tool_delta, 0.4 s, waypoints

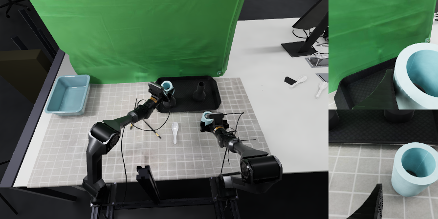R 235 858 470, -8 65 76, 99 0 10, 91. L -3 761 639, 54 17 83, 84 0 -54, 63. Camera 950, -2 84 54, 100 2 0

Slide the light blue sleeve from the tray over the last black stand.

R505500551499501500501 L498501511500493500460
